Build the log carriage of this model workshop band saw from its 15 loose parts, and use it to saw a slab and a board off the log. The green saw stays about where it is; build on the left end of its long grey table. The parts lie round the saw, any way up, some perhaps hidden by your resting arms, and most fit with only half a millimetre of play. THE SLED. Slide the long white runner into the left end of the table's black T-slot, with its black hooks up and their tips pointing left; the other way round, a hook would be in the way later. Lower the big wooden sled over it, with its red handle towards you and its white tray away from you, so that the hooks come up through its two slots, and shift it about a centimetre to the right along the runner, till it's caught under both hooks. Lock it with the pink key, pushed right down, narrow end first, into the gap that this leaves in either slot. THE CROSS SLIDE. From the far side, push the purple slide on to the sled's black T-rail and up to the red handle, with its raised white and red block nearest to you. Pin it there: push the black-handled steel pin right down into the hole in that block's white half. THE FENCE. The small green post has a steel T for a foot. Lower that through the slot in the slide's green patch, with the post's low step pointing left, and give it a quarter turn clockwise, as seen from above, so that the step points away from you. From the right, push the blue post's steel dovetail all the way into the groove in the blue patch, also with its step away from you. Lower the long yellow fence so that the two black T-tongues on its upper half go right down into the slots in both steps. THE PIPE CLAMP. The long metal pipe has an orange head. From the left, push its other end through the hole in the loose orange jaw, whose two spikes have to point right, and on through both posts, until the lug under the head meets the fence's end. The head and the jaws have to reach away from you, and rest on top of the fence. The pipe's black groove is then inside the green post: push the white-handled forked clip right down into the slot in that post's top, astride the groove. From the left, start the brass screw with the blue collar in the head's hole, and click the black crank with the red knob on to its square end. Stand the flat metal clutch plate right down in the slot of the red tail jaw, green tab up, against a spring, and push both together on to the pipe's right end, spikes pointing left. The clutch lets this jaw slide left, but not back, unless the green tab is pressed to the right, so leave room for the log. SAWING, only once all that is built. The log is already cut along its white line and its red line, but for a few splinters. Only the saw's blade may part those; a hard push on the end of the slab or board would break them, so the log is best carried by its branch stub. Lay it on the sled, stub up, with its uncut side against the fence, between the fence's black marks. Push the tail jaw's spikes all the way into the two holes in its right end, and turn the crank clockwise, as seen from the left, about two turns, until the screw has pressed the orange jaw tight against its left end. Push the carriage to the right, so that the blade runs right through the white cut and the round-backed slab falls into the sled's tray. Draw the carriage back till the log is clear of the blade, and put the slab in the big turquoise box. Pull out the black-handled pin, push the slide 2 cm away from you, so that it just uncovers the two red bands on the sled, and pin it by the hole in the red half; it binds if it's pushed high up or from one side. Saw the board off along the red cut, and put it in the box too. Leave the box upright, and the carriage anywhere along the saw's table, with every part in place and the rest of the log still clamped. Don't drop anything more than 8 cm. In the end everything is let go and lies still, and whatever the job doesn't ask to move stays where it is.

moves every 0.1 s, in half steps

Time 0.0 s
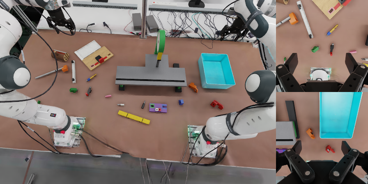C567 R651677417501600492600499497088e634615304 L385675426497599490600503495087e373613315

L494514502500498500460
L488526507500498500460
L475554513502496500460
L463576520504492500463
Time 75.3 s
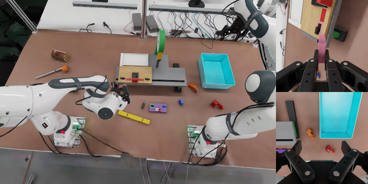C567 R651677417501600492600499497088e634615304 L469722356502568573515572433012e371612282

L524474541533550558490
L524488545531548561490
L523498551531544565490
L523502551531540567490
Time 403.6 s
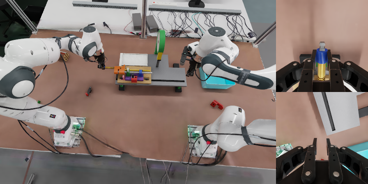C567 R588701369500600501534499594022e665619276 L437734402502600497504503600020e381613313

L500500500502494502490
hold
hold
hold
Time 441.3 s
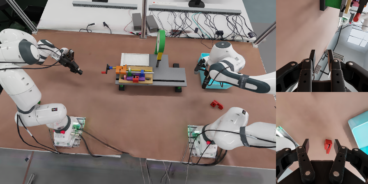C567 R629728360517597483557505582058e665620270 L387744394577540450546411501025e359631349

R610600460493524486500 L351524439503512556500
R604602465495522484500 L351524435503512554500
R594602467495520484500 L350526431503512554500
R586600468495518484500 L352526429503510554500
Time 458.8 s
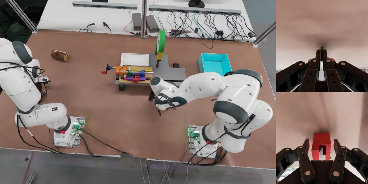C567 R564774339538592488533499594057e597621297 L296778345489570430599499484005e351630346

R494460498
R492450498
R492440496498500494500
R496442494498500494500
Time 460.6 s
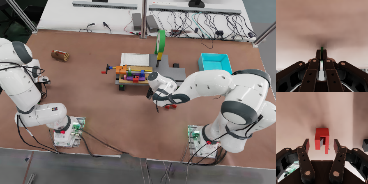C567 R560763340539591486533500595057e602619296 L296778345489570430599499484005e351630346

R506496496
R506498496
R506498496
R506498496
R506498496
R506498496
R506498496
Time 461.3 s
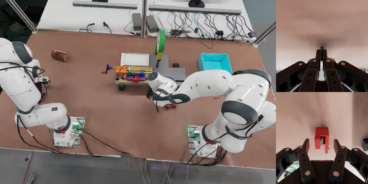C567 R560763340539591487533500594057e602618296 L296778345489570430599499484005e351630346

R504500496
R504500496
R504500498
R504500498
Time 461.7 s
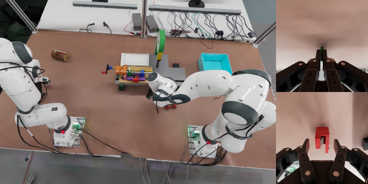C567 R560763340540591487533499594057e602618295 L296778345489570430599499484005e351630346

R504500498
R504502498
R500488500
R494476500
R492470498500492502500
R490468499500484502500
R490466495502468502500
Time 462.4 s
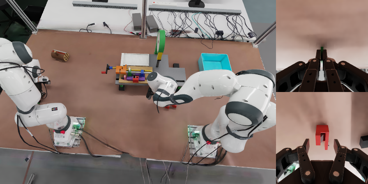C567 R559759340540591490529498596057e605617294 L296778345489570430599499484005e351630346

R491468488502456504500
R495468476502440502500
R500466466502428500500
R504466458502420498500
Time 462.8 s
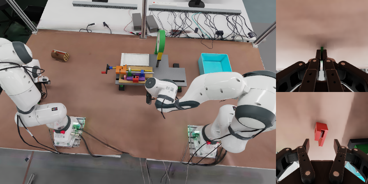C567 R558754338542591505500494600057e611615292 L296778345489570430599499484005e351630346

R508466452502416494500
R509472447501416490500
R509478443501416486500
R509492447501420482500
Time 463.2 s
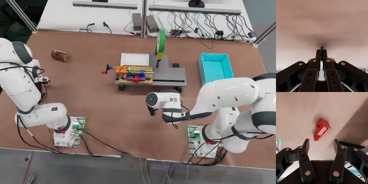C567 R558749331540588526459491591057e619613288 L296778345489570430599499484005e351630346

R509504449503424478500
R508524462503426474500
R507538472502426468500
R505550486502426464500
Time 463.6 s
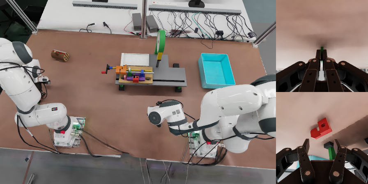C567 R559750326537581545428494569057e620613285 L296778345489570430599499484005e351630346

R502560494504428460500
R500564500502436460500
R498564502500446462500
R498558502498458468500
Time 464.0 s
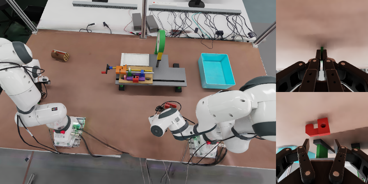C567 R560755326534572560410506544057e613614284 L296778345489570430599499484005e351630346

R496550502497466472500
R500550508495478480500
R503552512493486486500
R503550514494490490500
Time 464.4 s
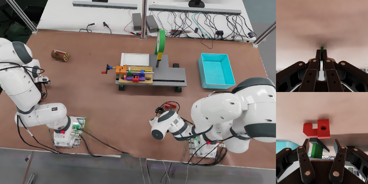C567 R561759328533569565407512535057e607615283 L296778345489570430599499484005e351630346

R505546514492494492500
R502540510492498494500
R502534506492498496500
R500530504492498496500
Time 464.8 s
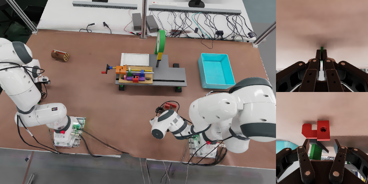C567 R561761329533568565407513533057e605616284 L296778345489570430599499484005e351630346

R498528502494498496500
R500528500494500496500
R500528500494500496500
R500528500494500496500
R500528500494500496500
R500528500494500496500
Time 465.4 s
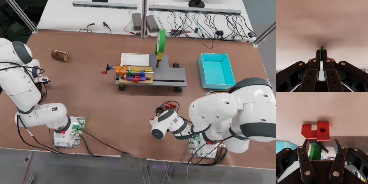C567 R561762329533569565407514533057e605616284 L296778345489570430599499484005e351630346

R500524502494500496500
R498518502
R498508502
R496502500
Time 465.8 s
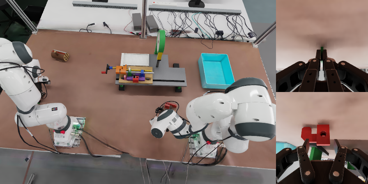C567 R562765329534569564407515533057e602617284 L296778345489570430599499484005e351630346

hold
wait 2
R498500502
R498502506
R499504510498498500500
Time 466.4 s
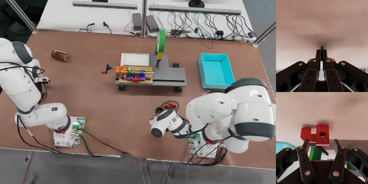C567 R561765329534570563407515533057e602617284 L296778345489570430599499484005e351630346

R499506512
R501508512
R503510512
R505514514
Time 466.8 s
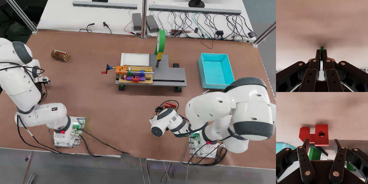C567 R561766331534570563407515533057e601617285 L296778345489570430599499484005e351630346

R507516516
R509520518
R511522519
R509518516
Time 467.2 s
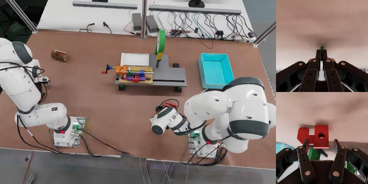C567 R563768334534570563407516532057e599618286 L296778345489570430599499484005e351630346

R509518514
R507516512
R504514510
R504514510
